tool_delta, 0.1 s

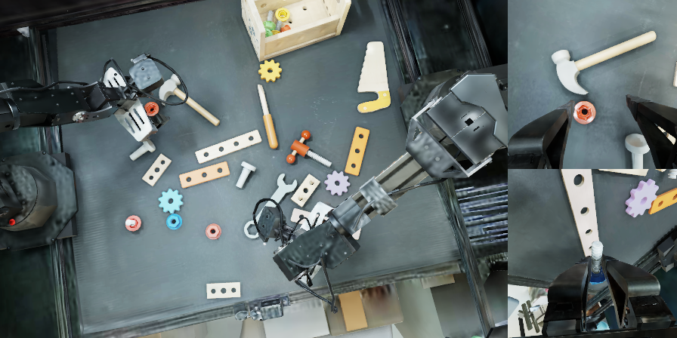R 149 798 25, 45 86 24, 35 -42 84, 9. L -221 803 296, 42 86 30, 56 3 -83, 59. Camera 862, -1 98 19, 100 1 0

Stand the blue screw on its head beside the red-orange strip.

R472518514490515513491 L500500500
